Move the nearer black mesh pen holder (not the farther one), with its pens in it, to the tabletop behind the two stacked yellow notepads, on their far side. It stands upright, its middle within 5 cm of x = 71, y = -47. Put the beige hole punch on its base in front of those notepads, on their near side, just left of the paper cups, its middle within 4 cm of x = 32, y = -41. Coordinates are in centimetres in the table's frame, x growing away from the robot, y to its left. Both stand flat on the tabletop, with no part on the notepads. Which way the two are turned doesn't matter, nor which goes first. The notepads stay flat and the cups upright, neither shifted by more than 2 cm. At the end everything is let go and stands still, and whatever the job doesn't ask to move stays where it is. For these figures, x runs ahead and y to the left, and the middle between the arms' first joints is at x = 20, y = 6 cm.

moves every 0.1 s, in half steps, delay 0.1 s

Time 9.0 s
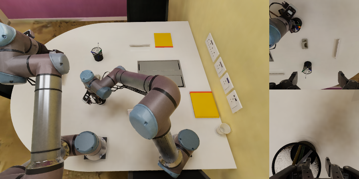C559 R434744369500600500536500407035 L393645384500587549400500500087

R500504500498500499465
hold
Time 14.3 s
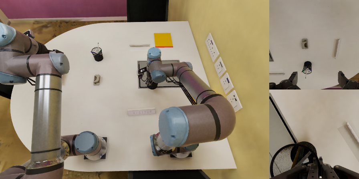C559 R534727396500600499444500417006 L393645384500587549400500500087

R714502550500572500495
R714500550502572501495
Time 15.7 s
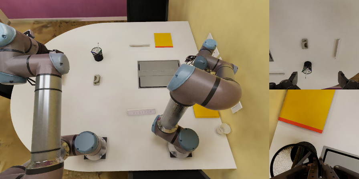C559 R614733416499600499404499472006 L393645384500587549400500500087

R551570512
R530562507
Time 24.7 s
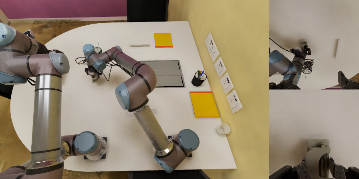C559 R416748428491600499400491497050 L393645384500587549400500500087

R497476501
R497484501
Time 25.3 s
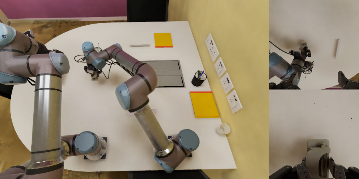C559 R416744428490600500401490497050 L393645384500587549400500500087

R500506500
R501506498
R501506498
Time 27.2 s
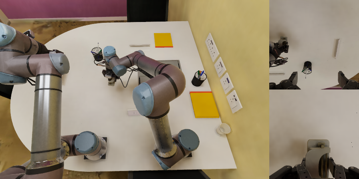C559 R461739410491600501403491521050 L393645384500587549400500500087

R716496411500558500490
R716496411500558500490
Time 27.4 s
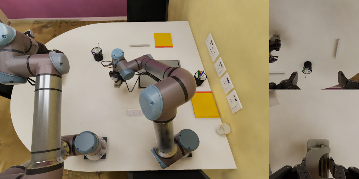C559 R473738405491600503406491532050 L393645384500587549400500500087

R716498411500560500490
R716498411500560500490
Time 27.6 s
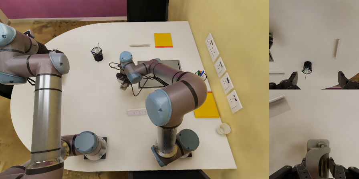C559 R487738399492600503410491544050 L393645384500587549400500500087

R716498411502560501490
R716498411502560501490
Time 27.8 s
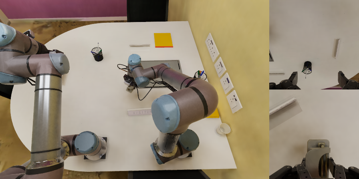C559 R500738394492600504417491555050 L393645384500587549400500500087

R716498411502560501490
R716500411500560500490
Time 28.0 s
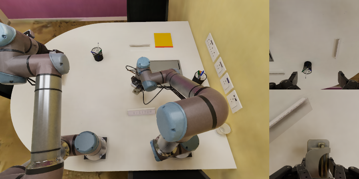C559 R513738389493600506424491564050 L393645384500587549400500500087

R714500410500558500490
R713502407500558500490
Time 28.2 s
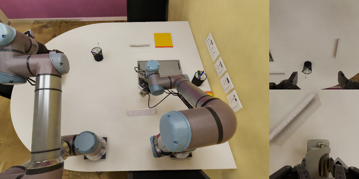C559 R526738384493600507433491573050 L393645384500587549400500500087

R711502407500558500490
R710502404500560500490
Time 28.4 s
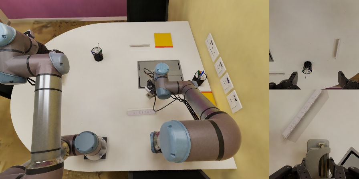C559 R539738379494600507442491581050 L393645384500587549400500500087

R708502402500560500490
R706502396500560500490
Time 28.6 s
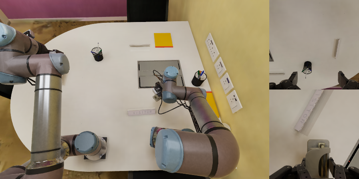C559 R552738373495600508453491588050 L393645384500587549400500500087

R703502393500558500490
R701502388500558500490
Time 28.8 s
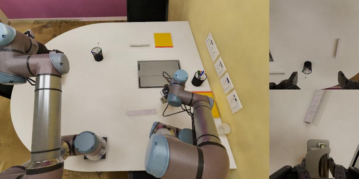C559 R565738367496600508464491593050 L393645384500587549400500500087

R697502380500554500490
R693502375500552500490
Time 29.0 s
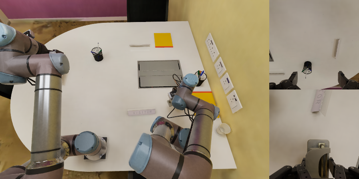C559 R577738360497600509475491596050 L393645384500587549400500500087

R681502366501544498490
R671502358501538498490
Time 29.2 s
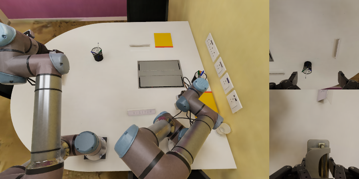C559 R589738353498600509486491599050 L393645384500587549400500500087

R656510359501528498490
R643520360500520500490
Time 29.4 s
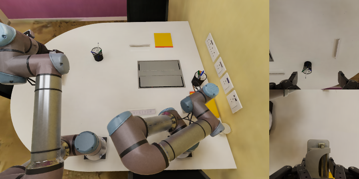C559 R599738345499600509493491599050 L393645384500587549400500500087

R620542376500512500490
R601562392502506501490
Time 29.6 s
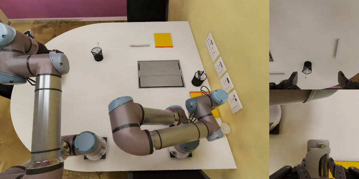C559 R608739336500600509497491600050 L393645384500587549400500500087

R574580419
R553592443
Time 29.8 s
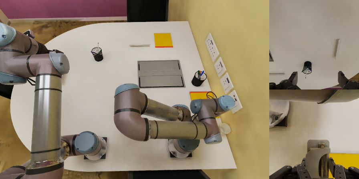C559 R614743330500600509498491600050 L393645384500587549400500500087

R532590465
R516586478
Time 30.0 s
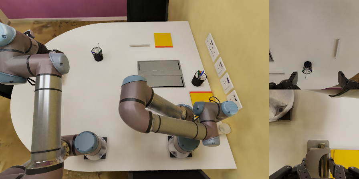C559 R617749327500600510498490600050 L393645384500587549400500500087

R508570490
R502558494
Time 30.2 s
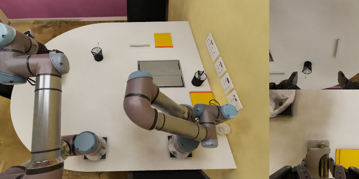C559 R618754326499600510498490600050 L393645384500587549400500500087

R501540498
R501524498
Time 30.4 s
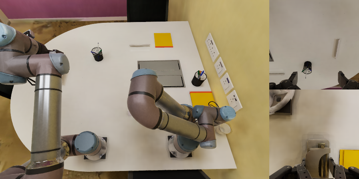C559 R618757326499600510498490599050 L393645384500587549400500500087

R500514500
R500506500
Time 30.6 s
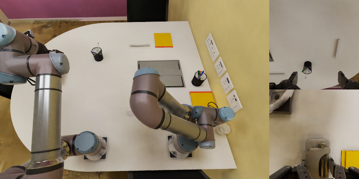C559 R618758326499600510498490599050 L393645384500587549400500500087

hold
hold
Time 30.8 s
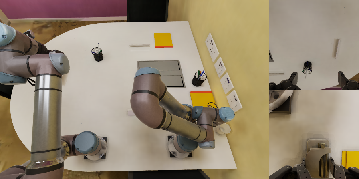C559 R618759326499600510498490599050 L393645384500587549400500500087

hold
hold
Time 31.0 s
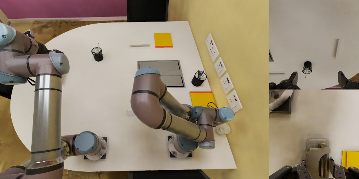C559 R618759326500600510498490599050 L393645384500587549400500500087

R500500500500500500521
R501500498500500500521
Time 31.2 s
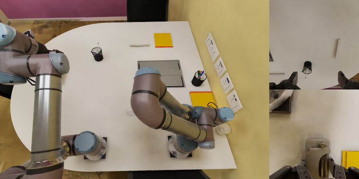C559 R618759326500600510498490599050 L393645384500587549400500500087

R500500500498500499521
R500500500498500499521
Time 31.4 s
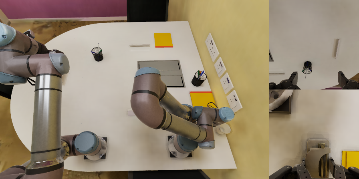C559 R618759326500600510498490599054 L393645384500587549400500500087

R500478500500500500516
R500458500
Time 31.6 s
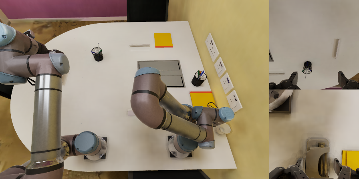C559 R618759326500600509498491600071 L393645384500587549400500500087

R500426500
R502400501
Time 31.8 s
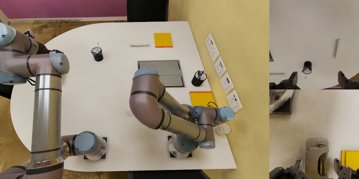C559 R618756326499600510498490600071 L393645384500587549400500500087

R500386500
R500380500
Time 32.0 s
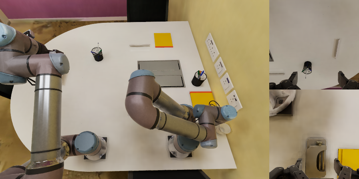C559 R618750326499600510498490600071 L393645384500587549400500500087

R500390500
R500400500
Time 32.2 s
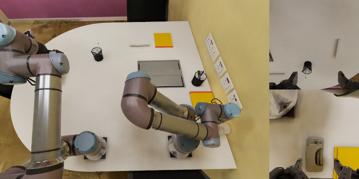C559 R618743326499600510498490600071 L393645384500587549400500500087

R500428500
R500452500
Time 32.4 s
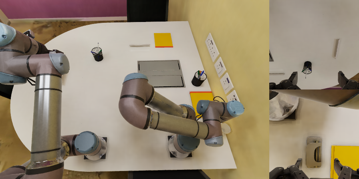C559 R618737326499600510498490600071 L393645384500587549400500500087

R500472500
R500486500
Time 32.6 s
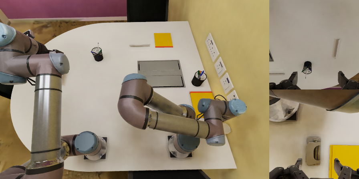C559 R618735326499600510498490600071 L393645384500587549400500500087

R500494500
hold
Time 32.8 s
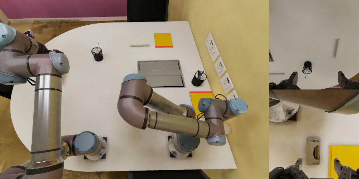C559 R618734326499600510498490599071 L393645384500587549400500500087

hold
R500504500
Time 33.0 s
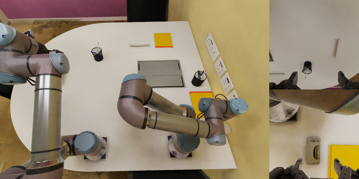C559 R618733326500600510498490599071 L393645384500587549400500500087

R500504500
R500504500
R500504500
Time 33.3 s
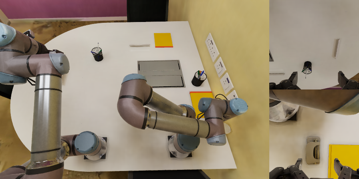C559 R618733326500600510498490599071 L393645384500587549400500500087

hold
hold
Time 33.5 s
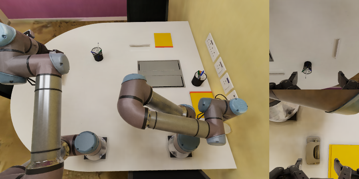C559 R618734326500600510498490599071 L393645384500587549400500500087

hold
hold
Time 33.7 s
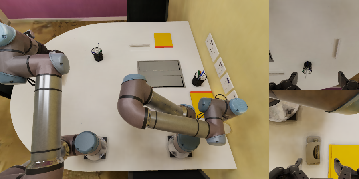C559 R618734326500600510498490599071 L393645384500587549400500500087

hold
hold
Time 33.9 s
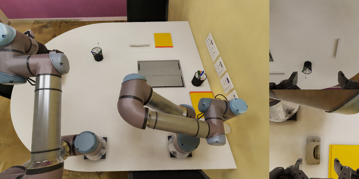C559 R618734326500600510498490599071 L393645384500587549400500500087

hold
hold
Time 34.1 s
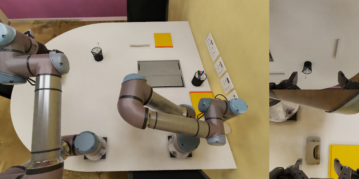C559 R618734326500600510498490599071 L393645384500587549400500500087

hold
hold
